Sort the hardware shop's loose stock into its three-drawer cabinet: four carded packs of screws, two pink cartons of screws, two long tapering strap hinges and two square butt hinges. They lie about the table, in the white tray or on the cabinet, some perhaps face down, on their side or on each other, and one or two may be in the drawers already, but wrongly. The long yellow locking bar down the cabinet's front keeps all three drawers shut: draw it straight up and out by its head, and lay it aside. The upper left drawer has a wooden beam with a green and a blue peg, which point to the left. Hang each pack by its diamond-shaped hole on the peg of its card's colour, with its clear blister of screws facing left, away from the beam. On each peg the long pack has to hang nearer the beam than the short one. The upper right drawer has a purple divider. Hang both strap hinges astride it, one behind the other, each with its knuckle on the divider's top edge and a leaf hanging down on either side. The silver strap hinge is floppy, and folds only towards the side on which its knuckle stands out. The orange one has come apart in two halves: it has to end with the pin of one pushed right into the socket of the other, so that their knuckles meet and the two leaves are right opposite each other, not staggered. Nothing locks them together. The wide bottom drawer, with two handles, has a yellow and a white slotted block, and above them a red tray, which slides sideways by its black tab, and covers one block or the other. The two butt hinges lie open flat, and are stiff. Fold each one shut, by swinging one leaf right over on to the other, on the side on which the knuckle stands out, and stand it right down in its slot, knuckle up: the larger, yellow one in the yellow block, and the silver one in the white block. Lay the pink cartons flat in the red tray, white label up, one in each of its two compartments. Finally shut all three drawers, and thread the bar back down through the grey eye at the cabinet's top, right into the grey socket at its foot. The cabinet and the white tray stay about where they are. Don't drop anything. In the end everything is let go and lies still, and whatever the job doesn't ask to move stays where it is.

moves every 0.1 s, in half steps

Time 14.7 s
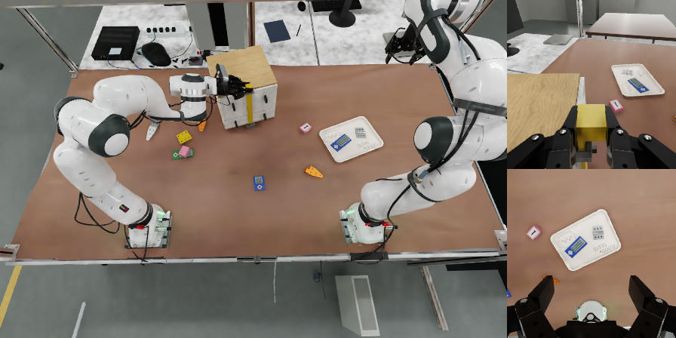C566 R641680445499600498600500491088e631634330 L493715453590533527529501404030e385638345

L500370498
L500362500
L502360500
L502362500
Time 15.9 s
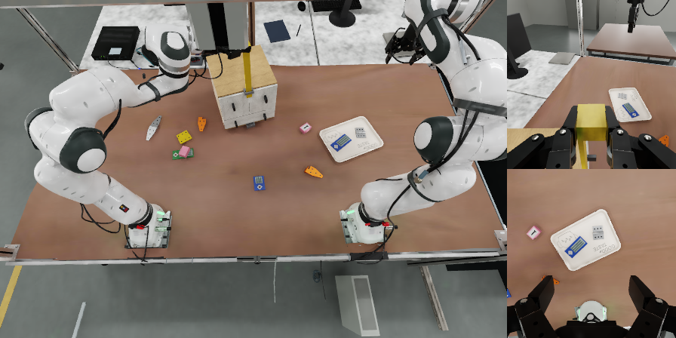C566 R641680445499600498600500491088e631634330 L492659452590534528529502404030e376633332

L506362504
L504400506
L506436506
L506472506
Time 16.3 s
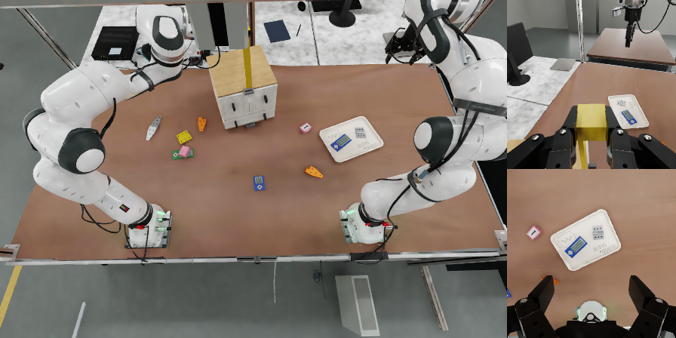C566 R641680445499600498600500491088e631634330 L492646452590533528529502404030e376632331

L506490506
L506492506
L504492506
L504490506
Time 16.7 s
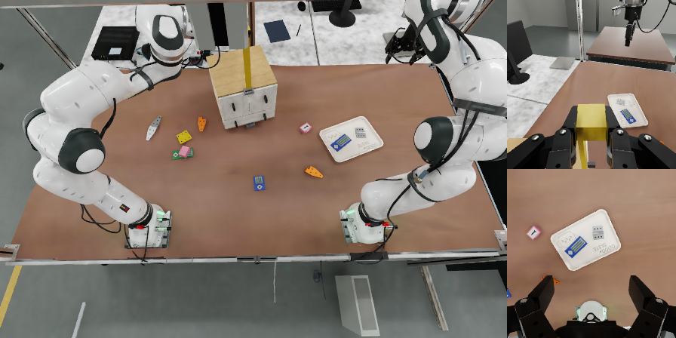C566 R641680445499600498600500491088e631634330 L492645452590534527529501404030e376632331

L506492508
L506496508
L506500508
L506502506
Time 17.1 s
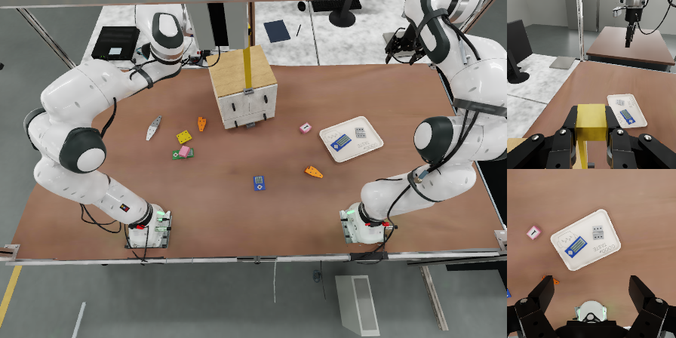C566 R641680445499600498600500491088e631634330 L493644453590534527529500404030e376633332

L504502504
hold
hold
hold
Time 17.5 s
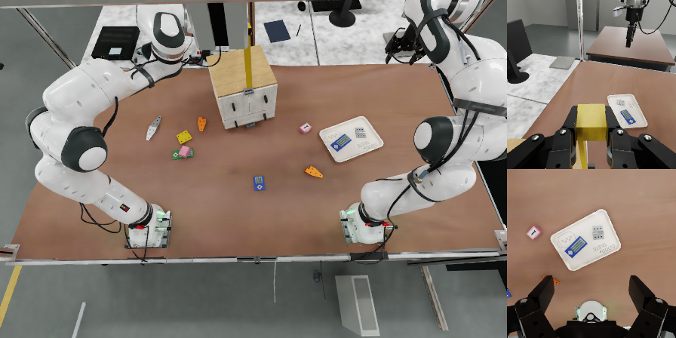C566 R641680445499600498600500491088e631634330 L493644453590534527529500404030e377633333

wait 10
L490478500504510512490
L480456504510518526490
L460448514514524534490
L446452532516524536490
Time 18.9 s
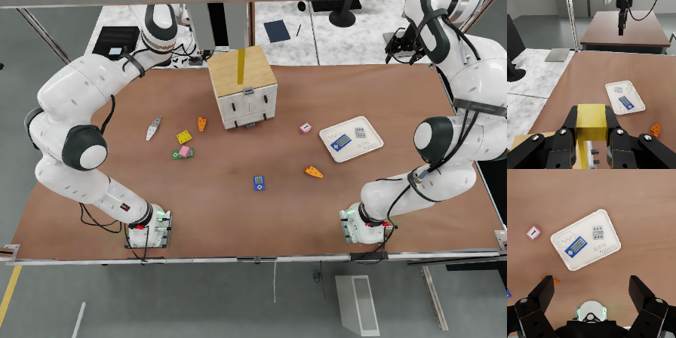C566 R641680445499600498600500491088e631634330 L489640451587545521520508402030e376633334

L444480544516526538490
L450506548514526540490
L466534546516528540490
L480548540518530540490
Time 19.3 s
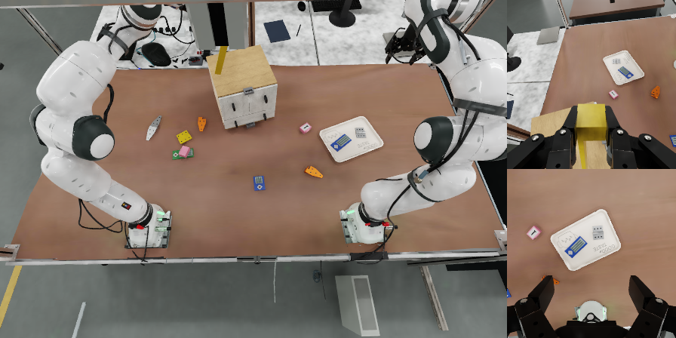C566 R641680445499600498600500491088e631634330 L478640455577562515505517402030e378635340

L492560534520532538490
L498566526520534538490
L500570522520534538490
L502572518520534540490
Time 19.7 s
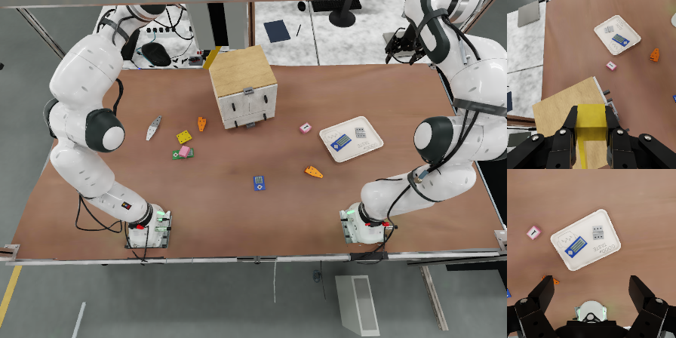C566 R641680445499600498600500491088e631634330 L475651458563577511488523404030e381638348

L506576514520536540490
L512576510520536540490
L516580508520538540490
L516582508520538540490
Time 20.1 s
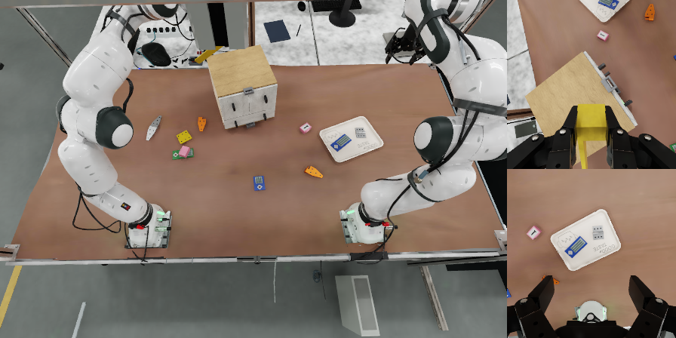C566 R641680445499600498600500491088e631634330 L473663459546588510469526409030e385641352

L516584506518538540490
L516584504518538540490
L516586504518538540490
L516586502518538540490
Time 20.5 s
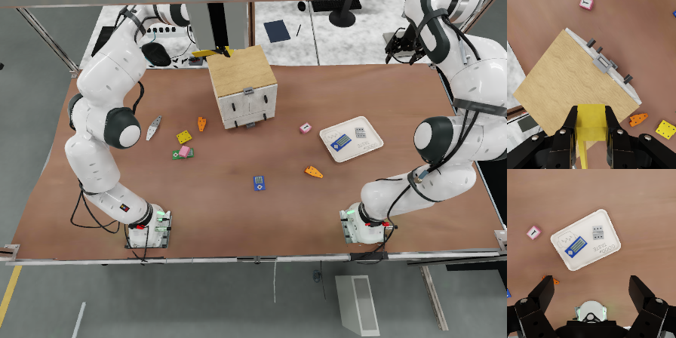C566 R641680445499600498600500491088e631634330 L472676460527595512451525416030e390644355

L516588500516540540490
L514590498516540542490
L512594496514540542490
L510596494514540542490
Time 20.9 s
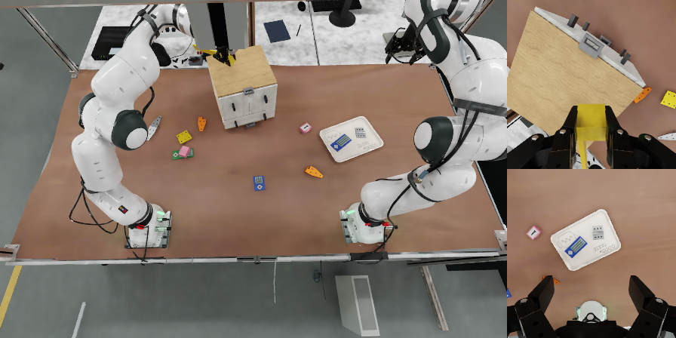C566 R641680445499600498600500491088e631634330 L472689461508598517435518426030e395646356

L510596494514540542490
L510596496516540542490
L512598496516538540490
L514594494512536536490
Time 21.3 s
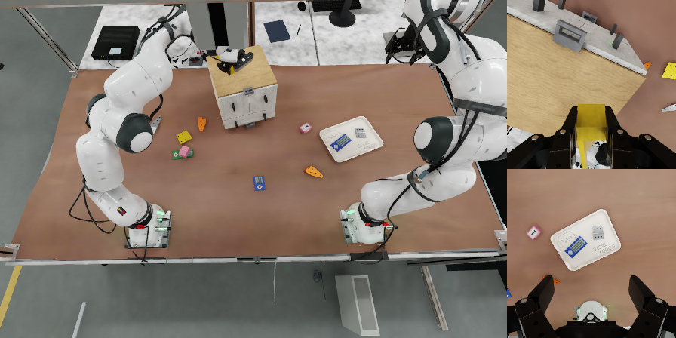C566 R641680445499600498600500491088e631634330 L472702461489596525423508437030e399647355

L512576492508530526490
L512564494504524518490
L508554496502520510490
L508548496502516508490
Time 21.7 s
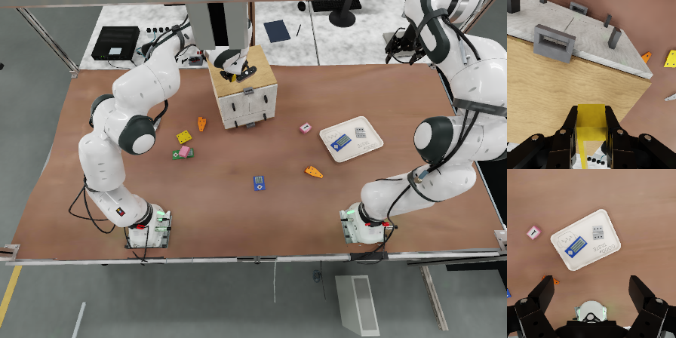C566 R641680445499600498600500491088e631634330 L472711461482594528418502442030e400648355

L508544496500516506490
L510540494500514504490
L512534494500514504490
L512532494500512504490
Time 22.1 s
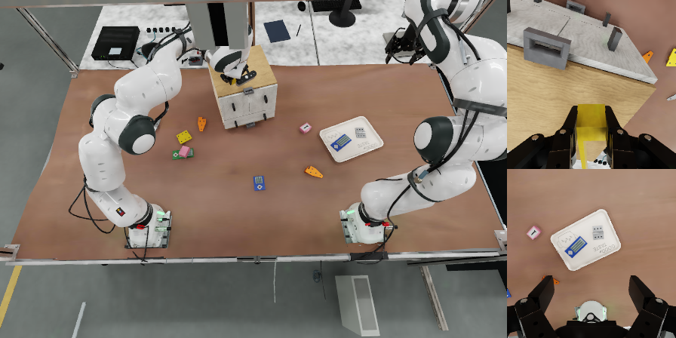C566 R641680445499600498600500491088e631634330 L471716461481594529417501444030e400648355

L512530494500512504490
L514532494500512504490
L514530494500512502490
L514524494500510502490
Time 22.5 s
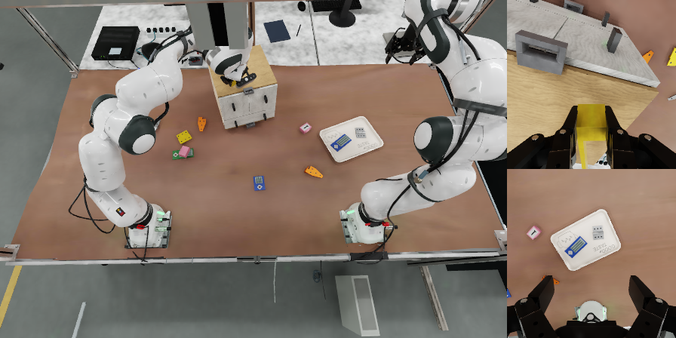C566 R641680445499600498600500491088e631634330 L471718461481594529417500444030e401648355

L514518494500510502490
L514514494500510502490
L514512494500510502490
L514512494500510502490
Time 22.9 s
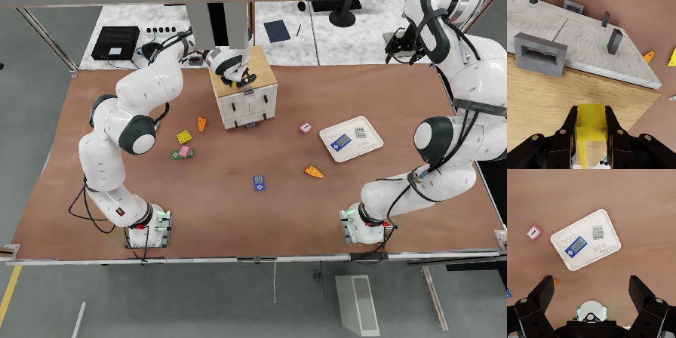C566 R641680445499600498600500491088e631634330 L472719461481594529416500445030e401648354

L512512494500508502490
L508508496500506502490
L502504500
hold
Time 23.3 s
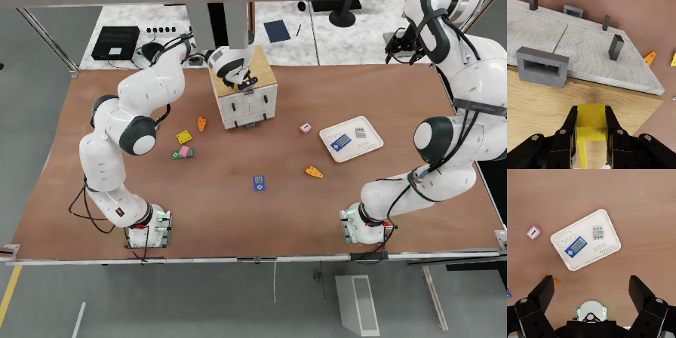C566 R641680445499600498600500491088e631634330 L473720460481593530415499448030e401648354

L496498504
L498498502
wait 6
L500508500
L500518500502500498490
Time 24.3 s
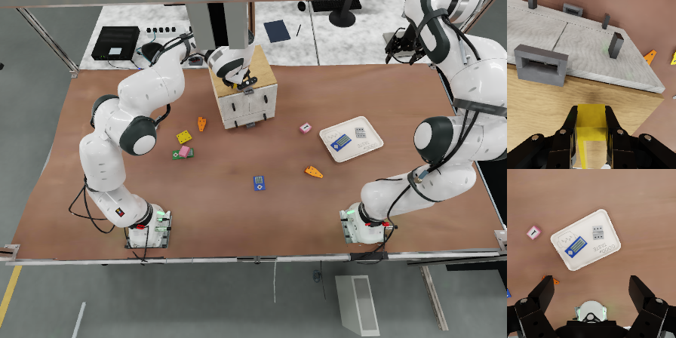C566 R641680445499600498600500491088e631634330 L473721460481593530414499448030e401648354

L500528500
L500536500504500498490
L496528498
L496516498
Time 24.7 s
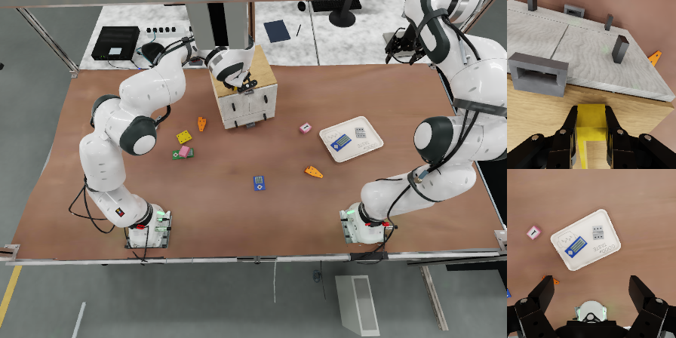C566 R641680445499600498600500491088e631634330 L474725461482593531413500450030e401648354

L494506498
L496500498502494500490
L496500498502494500514
L496500498502494500514
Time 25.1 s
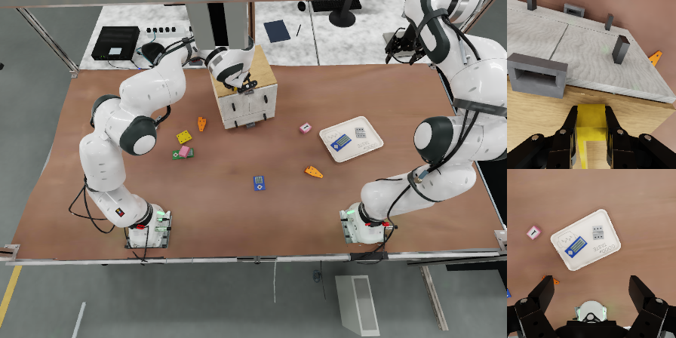C566 R641680445499600498600500491088e631634330 L474725461482593532414501449033e401648354

L496500496502496500514
L496502496500498500507
L498502494
L498502494
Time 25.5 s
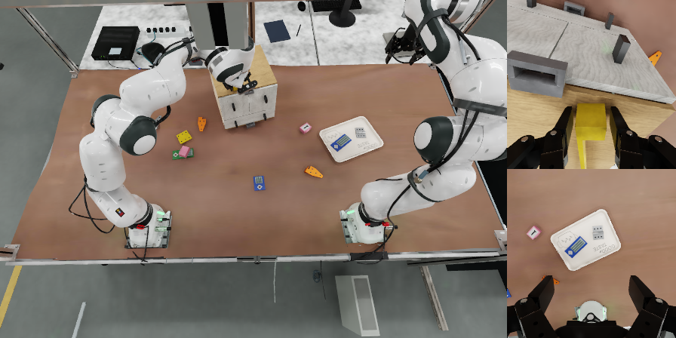C566 R641680445499600498600500491088e631634330 L473725461481593532414501448043e401648354

L498500494
L500498496
L500498496
L500498496
L500498496
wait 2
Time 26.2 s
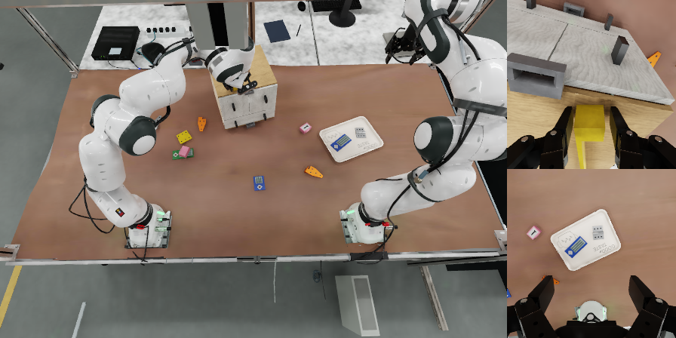C566 R641680445499600498600500491088e631634330 L473725461481593532414501448043e401648354

L502456492
L506414486
L510422458504502502527
L518444434508506504527
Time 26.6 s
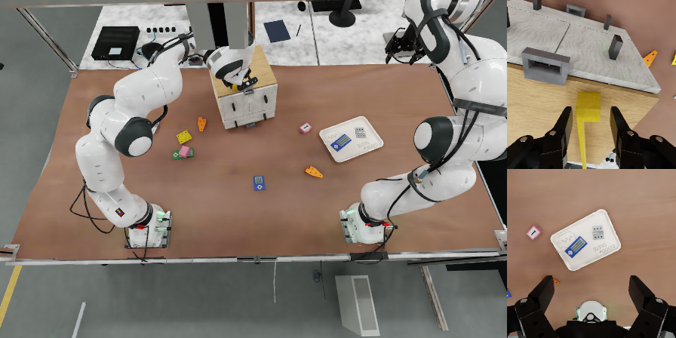C566 R641680445499600498600500491088e631634330 L474717458482593533414502449051e400646351

L514478440508506506526
L510518432510506508513
L508544434510506508500
L508556430512508508500
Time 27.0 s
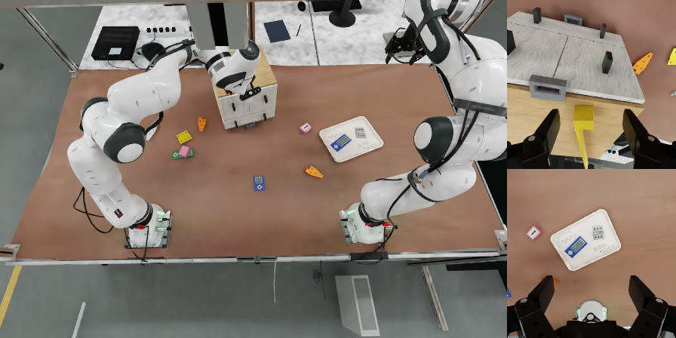C566 R641680445499600498600500491088e631634330 L477717447480590539412502452070e398642345

L506546444510508506500
L504548446510508504500
L502552448512508504500
L500560444514508504500
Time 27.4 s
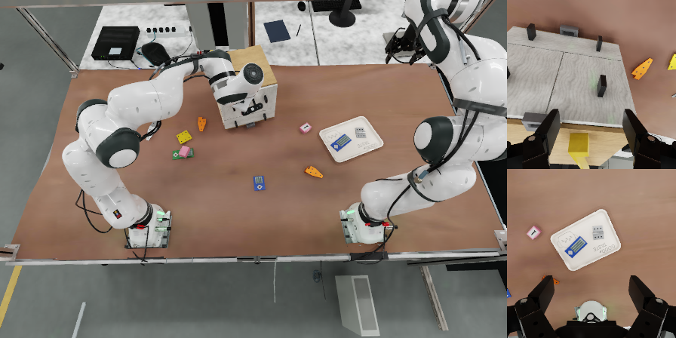C566 R641680445499600498600500491088e631634330 L479726439479587544411501455070e396640341

L500548456510506504500
L500554458510508504500
L498558464512508504500
L498568464514508504500
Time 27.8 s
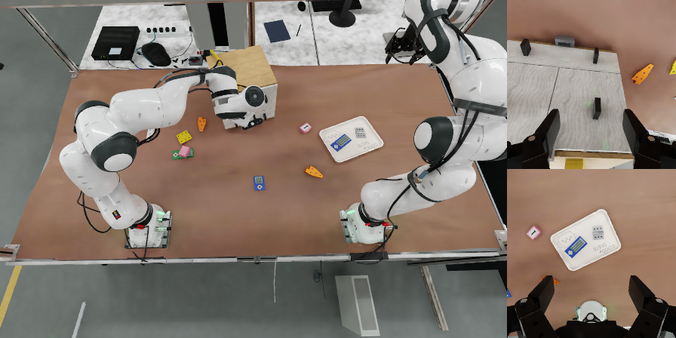C566 R641680445499600498600500491088e631634330 L480735431479584550409501459070e396639339

L498556470510506504500
L498562474510506504500
L500564482512508504500
L500578484514508504500
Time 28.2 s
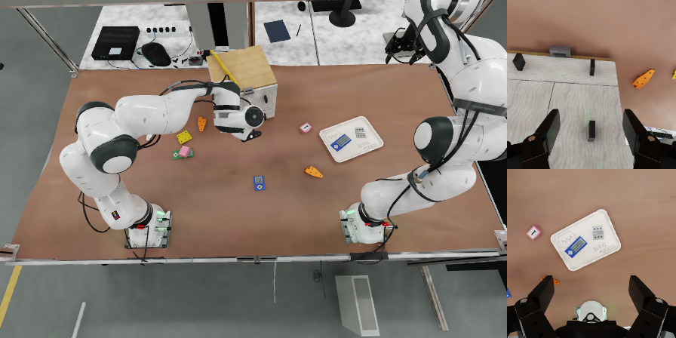C566 R641680445499600498600500491088e631634330 L479744426479580556407501463070e397640338

L496590496514510506500
L496600508514510508500
L496600522514508506500
L494598542512508506500
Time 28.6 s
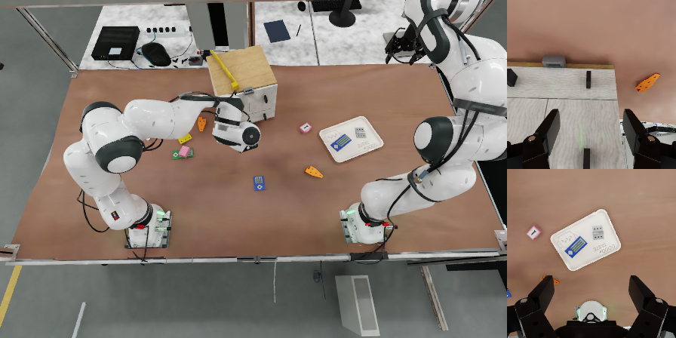C566 R641680445499600498600500491088e631634330 L476757424479575563405501468070e399641339

L492592558512506506500
L492582564510504504500
L492578572508502504500
L496574576
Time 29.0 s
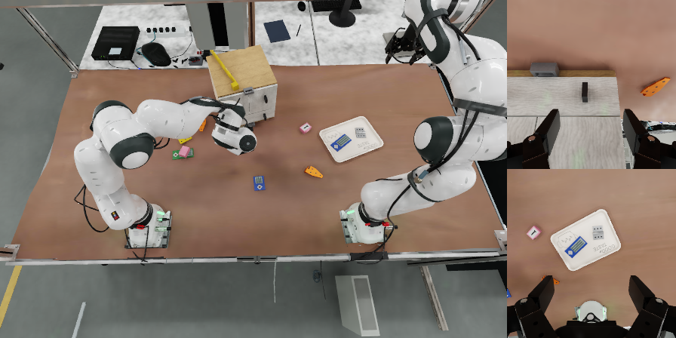C566 R641680445499600498600500491088e631634330 L472769430479571567404500471070e404645344

L498572582
L502570586
L504564582
L506560578
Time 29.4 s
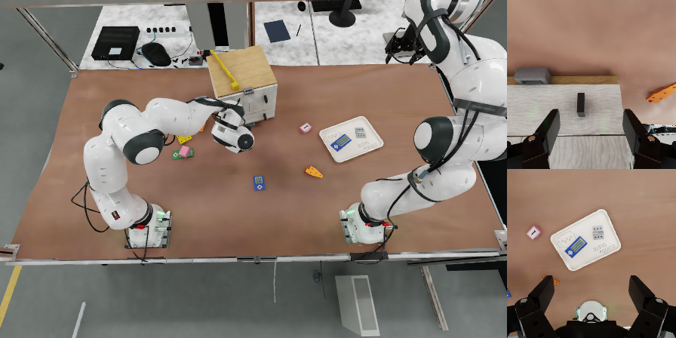C566 R641680445499600498600500491088e631634330 L470777438479571567404499471070e408650349

L508552568
L510546562
L512532552502500498484
L514522542504500498484
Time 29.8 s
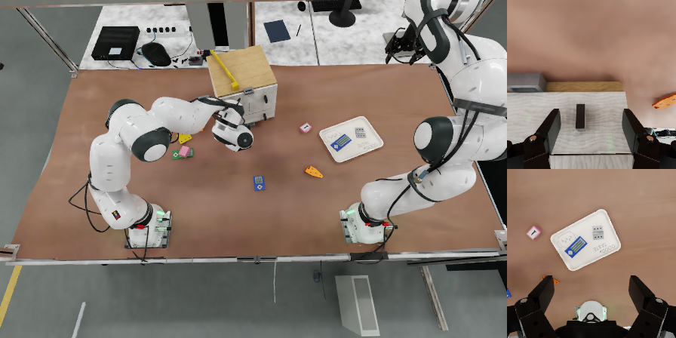C566 R641680445499600498600500491088e631634330 L469782442479571567404499471062e410653352

L514514536504500498485
L514510532
L514510530
L512510530
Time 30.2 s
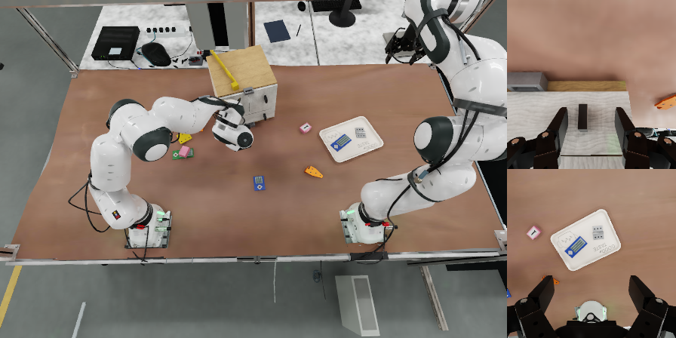C566 R641680445499600498600500491088e631634330 L469782444480571568404500471054e411654353

L510512528
L508512520
L504510512
L502504504
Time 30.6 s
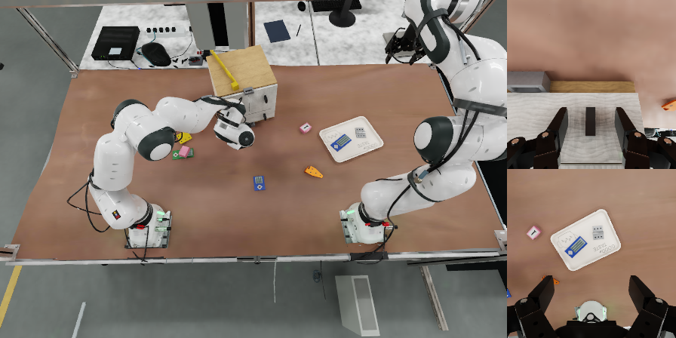C566 R641680445499600498600500491088e631634330 L471784447479570568404500471054e412656355

L500498500500500500484
L500494496500502500484
L498492496500502500485
L496494496
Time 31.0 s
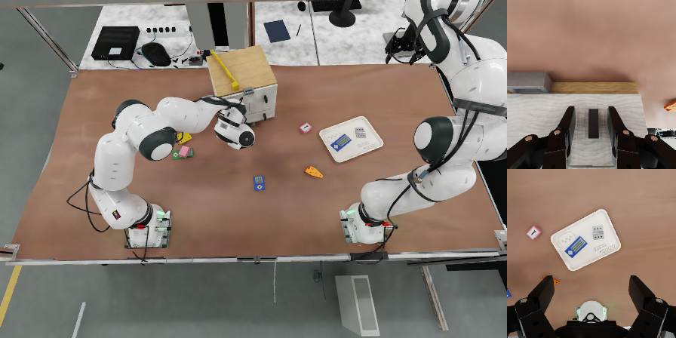C566 R641680445499600498600500491088e631634330 L471784447480570568404500471038e413657355

L496494496
L496494496
L496494496
L496494496
L494494496
L494494496
L494496494498500500462
L494498494498500502462
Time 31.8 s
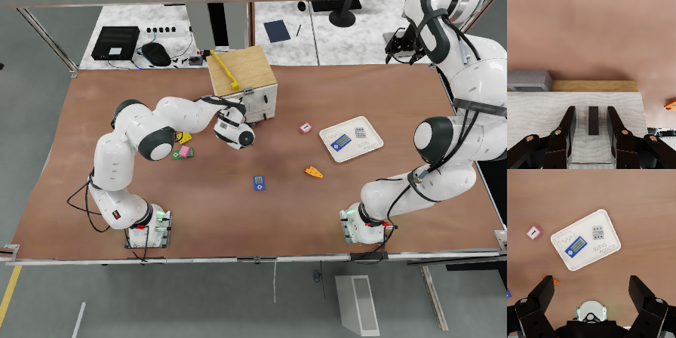C566 R641680445499600498600500491088e631634330 L471784447480570568404501472029e412656355

L496498494498500502464
L498500496498500502479
L500500498498500502489
L498500498498500502489
L498500498498500502489
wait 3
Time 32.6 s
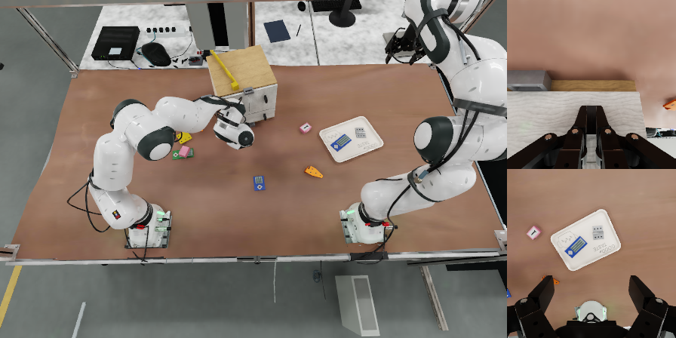C566 R641680445499600498600500491088e631634330 L471784447480570568404500472012e412656355

hold
hold
hold
hold
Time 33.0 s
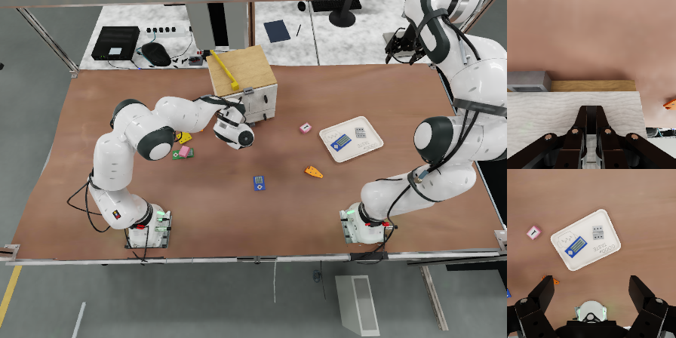C566 R641680445499600498600500491088e631634330 L471784447480571568404500472012e412656355

hold
L508500470
L516500442
L520500426
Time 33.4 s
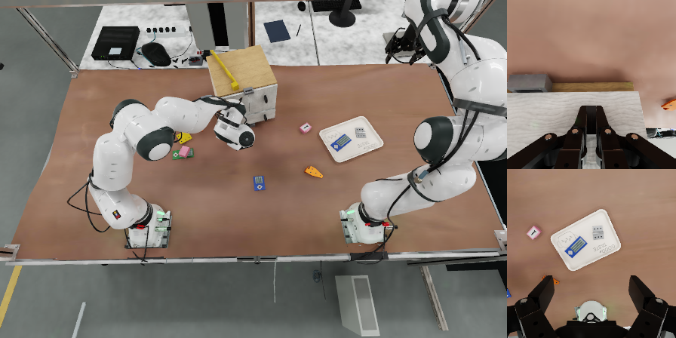C566 R641680445499600498600500491088e631634330 L472784444480571567404499472012e412655354

L526500406
L528500398
L526500404504496496490
L526500404504496496490
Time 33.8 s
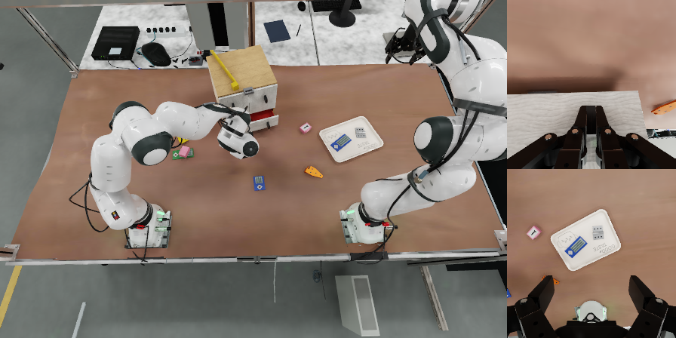C566 R641680445499600498600500491088e631634330 L476784431479571567404497473012e412653350

L526500404504496496490
L524500414504496496490
L526500410504496496490
L526500408504496496490
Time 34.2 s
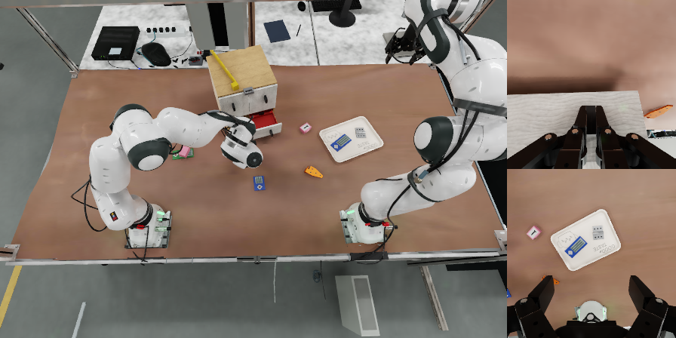C566 R641680445499600498600500491088e631634330 L479784418479571567404497473012e413652345

L524500414504496494490
L522500420506496494490
L520500424506496494490
L520500430504496494490
